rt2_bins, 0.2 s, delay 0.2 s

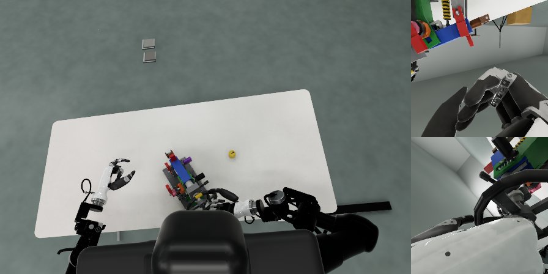R 261 -39 216, 75 66 -8, -52 51 -68, 12, tips -36 129 218, -31 158 204, -40 120 159, -60 125 150, -80 130 142. L 380 247 209, 47 -88 -1, 88 47 4, 41, tips 36 116 225, 30 173 207, 41 123 159, 61 128 151, 82 135 145. Camera 22 -29 1224, 41 -1 -91, -6 -100 -2

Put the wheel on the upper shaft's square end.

0 132 130 127 128 128 128 255 128 128 128 128 128 128 128 128 128 128 128 128 128 128 128 128 128 128 128 128 128 134 128 128 128 128 128 128 128 128 128 128 128 128 128 128 128
